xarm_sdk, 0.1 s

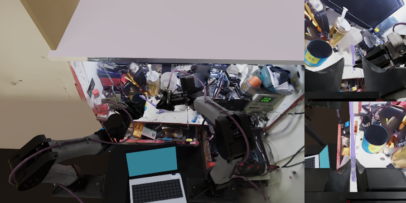R 358 -49 292, 4 93 -36, 100 -5 -2, 9. L 329 36 365, 96 -29 -1, -21 -74 64, 40. Camera -97 -42 1051, 54 3 -84, 3 -100 -1
right.set_servo_cartesian([357.7, -48.9, 291.7, -177.4, -68.9, 84.6])
right.set_gripper_position(90)
left.set_servo_cartesian([329.2, 36.5, 365.2, 91.2, -50.0, 72.5])
left.set_gripper_position(390)

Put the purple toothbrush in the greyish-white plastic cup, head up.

right.set_gripper_position(0)
left.set_servo_cartesian([329.7, 36.0, 366.3, 90.9, -49.9, 72.6])
left.set_gripper_position(389)
